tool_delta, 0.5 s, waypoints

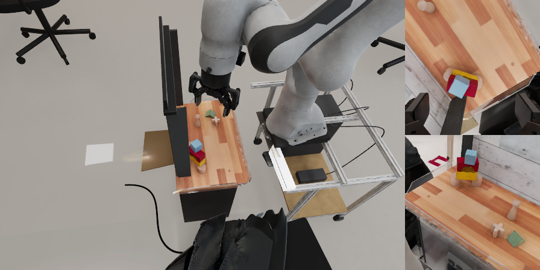R 31 557 486, -5 100 -3, 89 3 -46, 79. Camera 819, 1 82 57, 100 -1 0

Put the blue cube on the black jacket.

R466478582499499541487
